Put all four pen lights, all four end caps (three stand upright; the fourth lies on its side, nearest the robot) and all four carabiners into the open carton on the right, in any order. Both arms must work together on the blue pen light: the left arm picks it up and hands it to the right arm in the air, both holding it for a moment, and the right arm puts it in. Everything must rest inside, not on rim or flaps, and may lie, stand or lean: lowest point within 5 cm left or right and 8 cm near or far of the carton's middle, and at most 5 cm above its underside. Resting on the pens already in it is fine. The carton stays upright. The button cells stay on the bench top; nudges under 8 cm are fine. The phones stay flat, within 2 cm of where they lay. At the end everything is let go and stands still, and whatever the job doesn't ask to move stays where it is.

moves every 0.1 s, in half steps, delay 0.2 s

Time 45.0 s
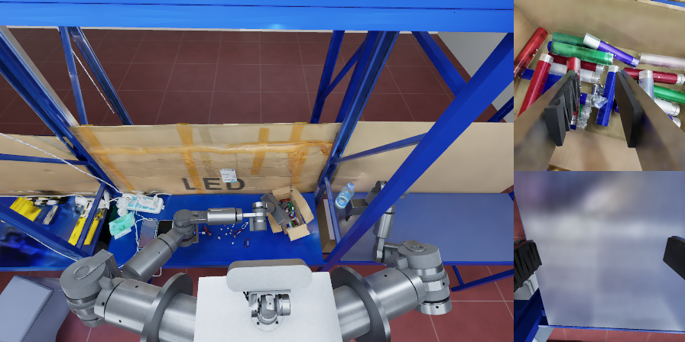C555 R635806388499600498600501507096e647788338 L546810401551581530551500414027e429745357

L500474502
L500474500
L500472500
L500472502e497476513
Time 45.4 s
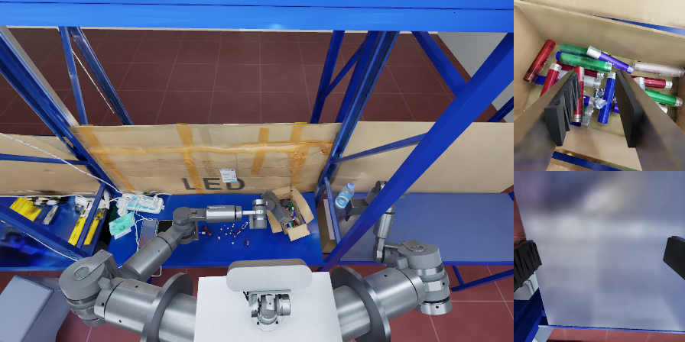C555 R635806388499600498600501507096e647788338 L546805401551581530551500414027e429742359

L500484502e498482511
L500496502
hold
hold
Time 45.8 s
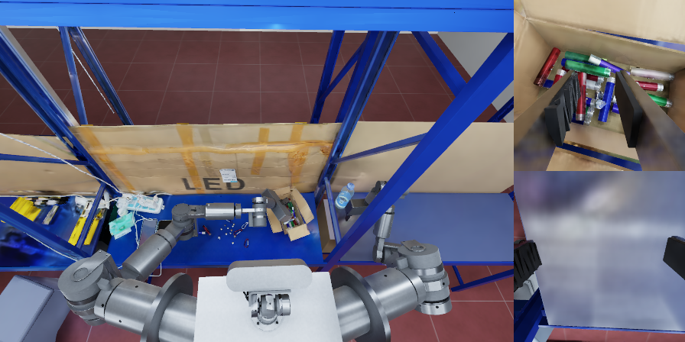C555 R635806388499600498600501507096e647788338 L546800401551581530551500414027e428739361

L500498498e497496503
L500490490498498498500e492486510
L497482480495498497500e488470519
L489482470493496497500e482454529
L475488463490494500500e477440534
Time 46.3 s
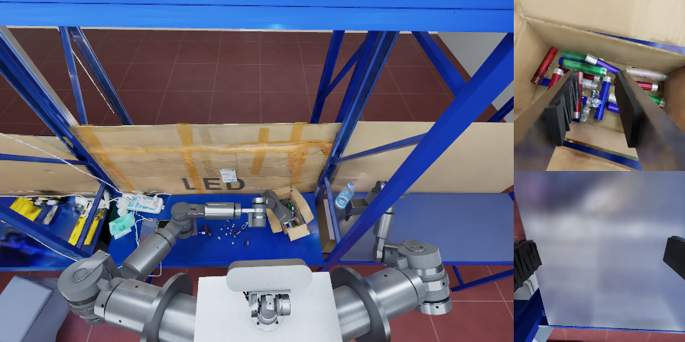C555 R635806388499600498600501507096e647788338 L546799399551581529552498414027e427736362

L458496458485492506500e475428534
L435510457481488508500e471418533
L410524457480482513500e464412533
L380534462478474519500e461410527
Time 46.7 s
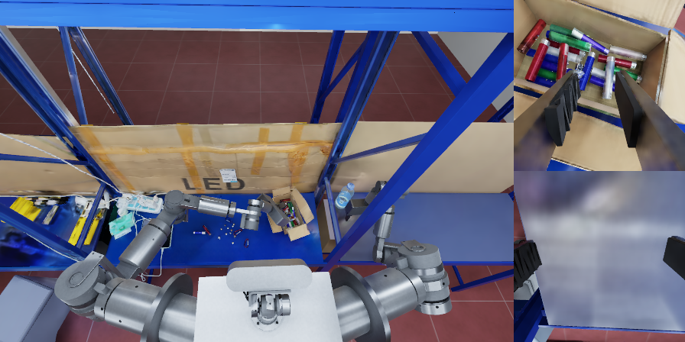C555 R635806388499600498600501507096e647788338 L539798389548584523557489418027e422723369

L357540465476470522500e458406524
L337540470477464524500e455406519
L327534472477458526500e456412512
L325526472477456526500e456418506
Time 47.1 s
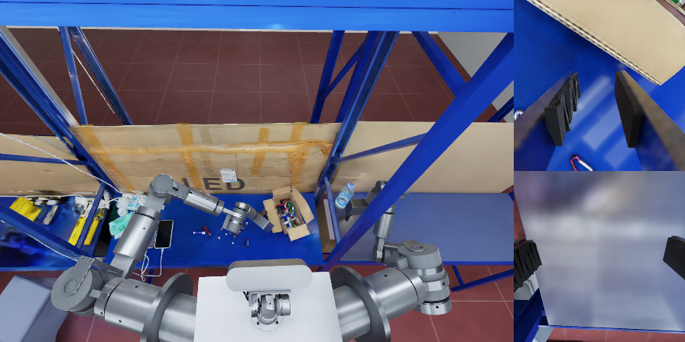C555 R635806388499600498600501507096e647788338 L511806379531594514575485435027e413703375

L332516473481454525500e460424503
L350506473485456522500e463436498
L377502473488464517500e469448497
L411498479493474514500e479462497
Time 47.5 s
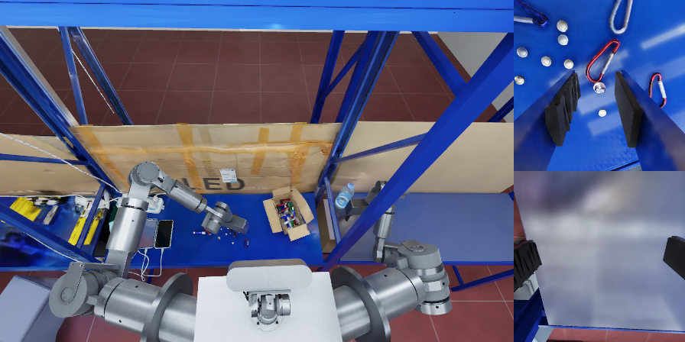C555 R635806388499600498600501507096e647788338 L474812372509599505594493467027e405686376

L448496487496484509500e487478497
L481498496498494502500e494492499
L494500499
hold
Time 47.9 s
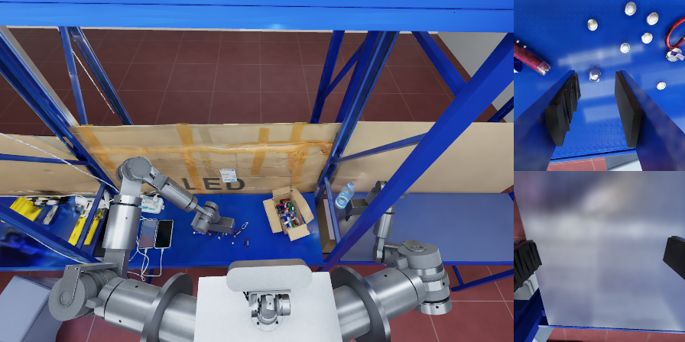C555 R635806388499600498600501507096e647788338 L458812369500600501599500484027e400679376

hold
hold
L498512500498484500500
L496522501498470500500
L496524499500482500500
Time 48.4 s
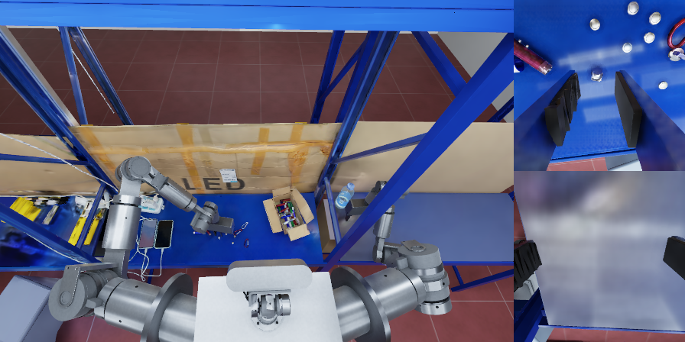C555 R635806388499600498600501507096e647788338 L457812369500600500599500486027e400680376

L498524498
L500522498
L500522498e493530506
L498514498e489526507
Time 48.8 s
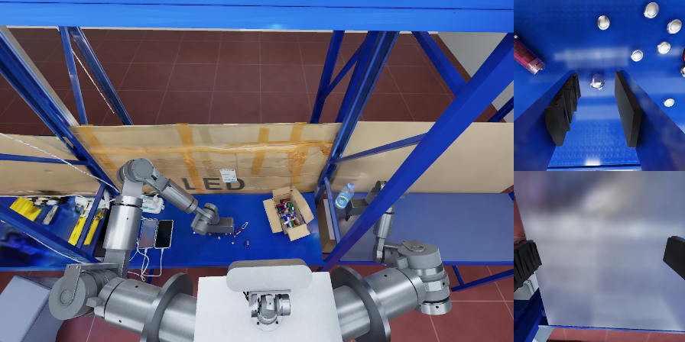C555 R635806388499600498600501507096e647788338 L457817369500600500600500497027e401683377

L500508498
L500510500
L500510500
L500506498
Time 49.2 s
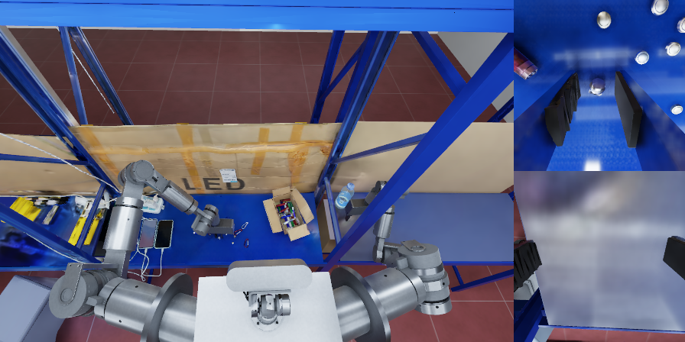C555 R635806388499600498600501507096e647788338 L457820369500600500600500497027e400687378

L498502498500500500483e490512502
L498502500500500500483e490512502
L500502498500500500495
hold
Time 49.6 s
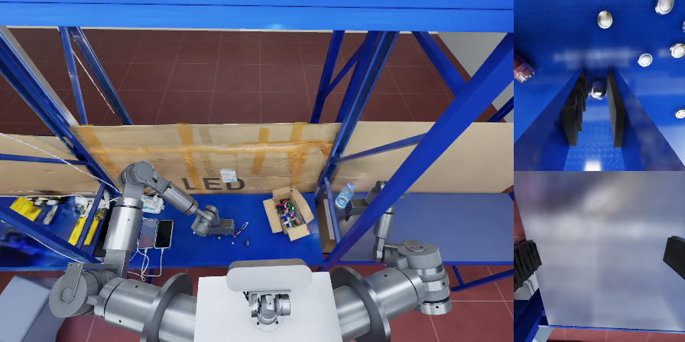C555 R635806388499600498600501507096e647788338 L457821369500600500600500497014e399689378

hold
hold
L500488500
L500478500
L500474502
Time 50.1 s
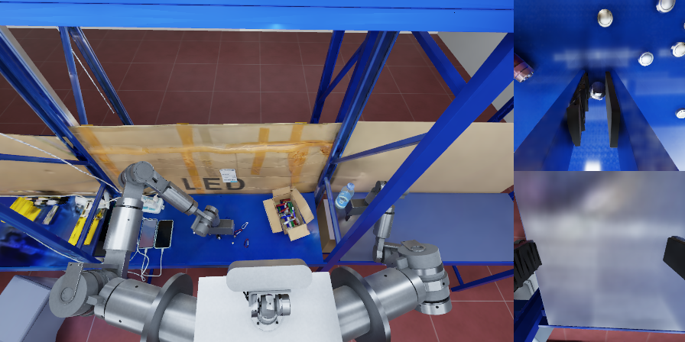C555 R635806388499600498600501507096e647788338 L457821369500600500600500497012e399689378

L500474500
L500474500e484494500
L500474502e482498500
L502486500
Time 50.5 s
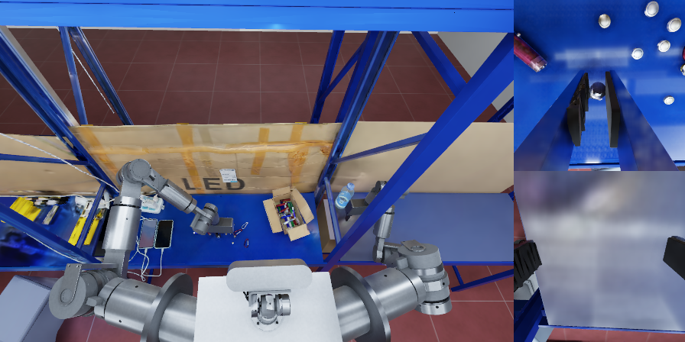C555 R635806388499600498600501507096e647788338 L457815369500600500600500497012e398685377

hold
hold
hold
L509500502500502500500e502504500
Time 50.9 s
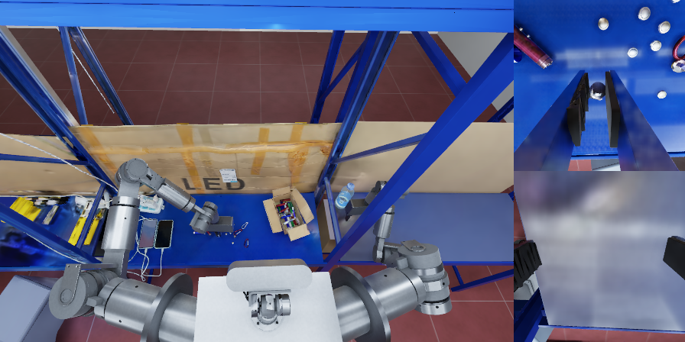C555 R635806388499600498600501507096e647788338 L457813369500600500600500497012e396685378

L531502509503510495500e508512500
L559502517506520490500e516524500
L587500521509528488500e523536501
L612496524512536483500e529546500
L629490526514540480500e534556498
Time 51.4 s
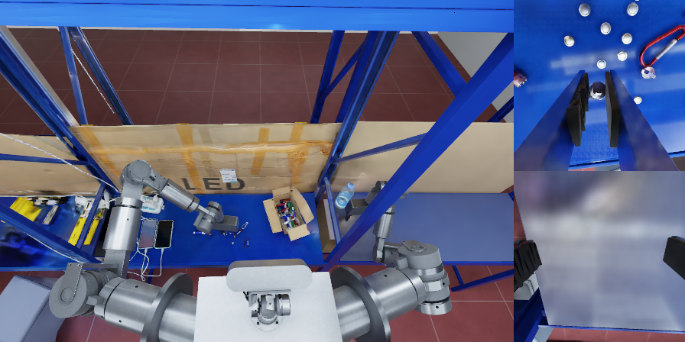C555 R635806388499600498600501507096e647788338 L467813372506600504599495485012e398689378

L642484527518542479500e538564495
L649478525520542479500e543572490
L651472523522540479500e544576486
L645468524524538478500e543580482
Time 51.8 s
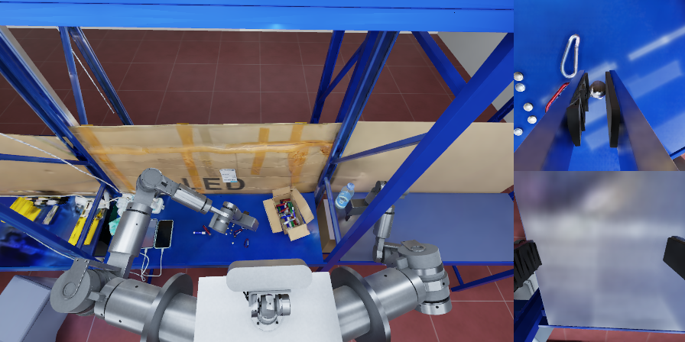C555 R635806388499600498600501507096e647788338 L497809379523596513587485453012e406702377

L631468525522534481500e540582477
L613470529521528483500e541582472
L595476531522524487500e538580469
L576486534521518491500e537576465
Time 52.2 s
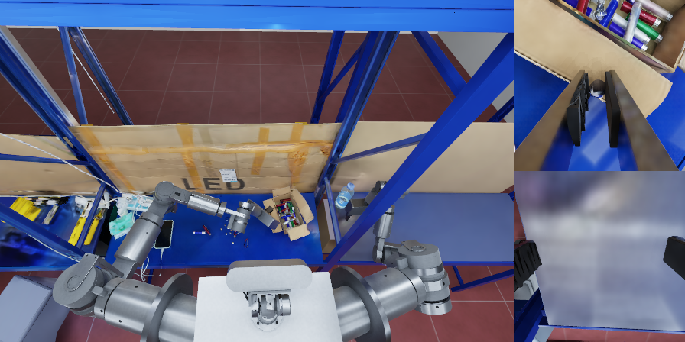C555 R635806388499600498600501507096e647788338 L527801386543588521567484428012e415719372

L557498532517514494500e534572461
L540508530514512497500e530566460
L524518525511510502500e526556463
L513524522507506503500e523548466
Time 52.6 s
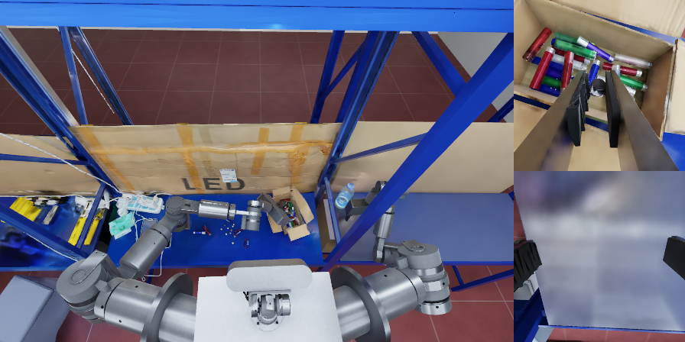C555 R635806388499600498600501507096e647788338 L543798394551581528556493417012e423735365

L506526517505504503500e516538472
L500524510503504503500e512528479
L499514504e505516487
L500506500e503506495
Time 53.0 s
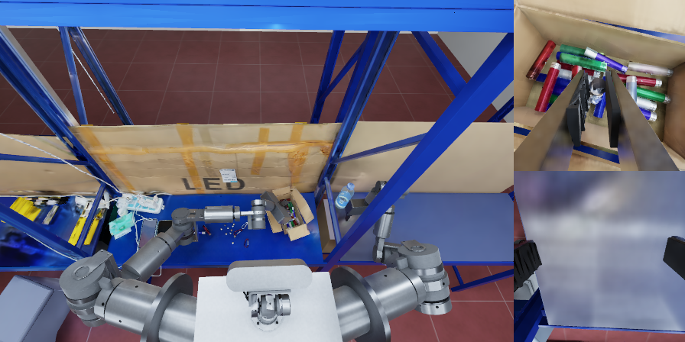C555 R635806388499600498600501507096e647788338 L545803399551581530551499414012e427744358

hold
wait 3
L500510500
L500520500
L500522498
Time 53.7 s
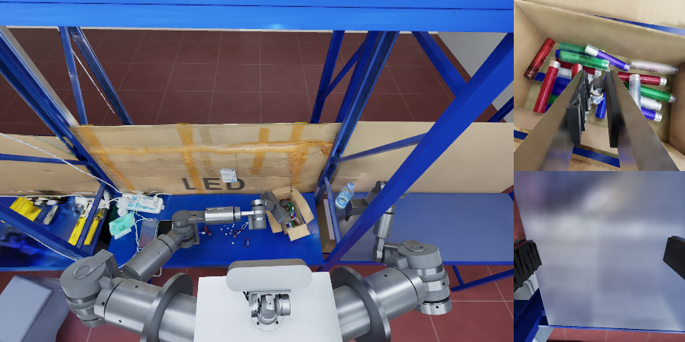C555 R635806388499600498600501507096e647788338 L545805400551581530551499414012e428746357

L500522498
L500520500
L500518500
L500512500
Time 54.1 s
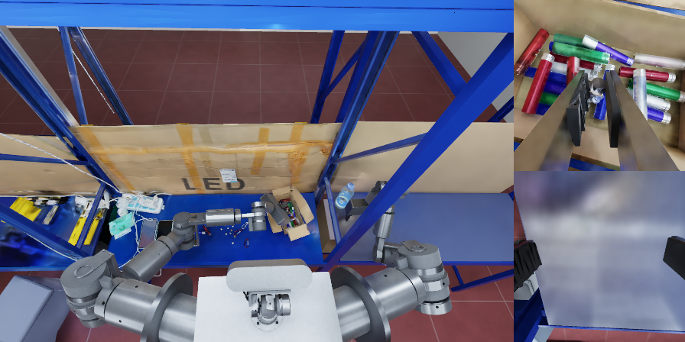C555 R635806388499600498600501507096e647788338 L545809399551581530551499414012e428748356

L500508500
L500504500502500502512
L500502498502500502512
hold
